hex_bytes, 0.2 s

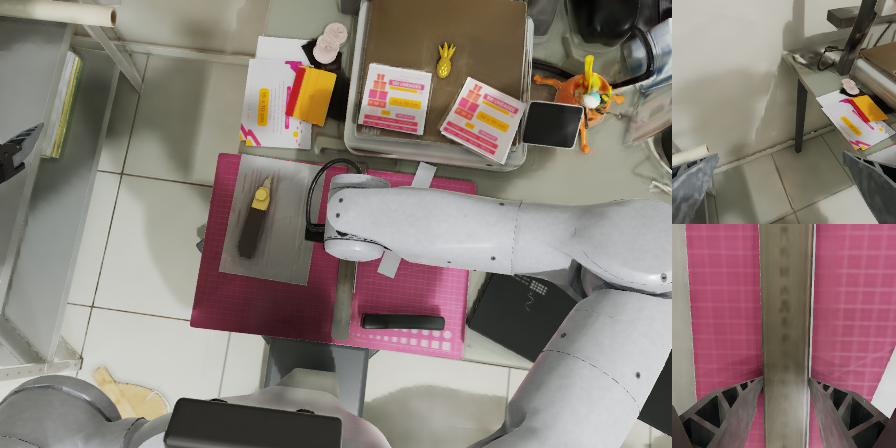R 23 931 143, 0 100 0, 99 0 -11, 30. L -411 667 268, 39 58 72, 87 2 -49, 83. Camera 947, 0 98 19, 100 0 0

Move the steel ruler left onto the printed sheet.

7E67C074B8017FB7F8CBC800800800800800800000
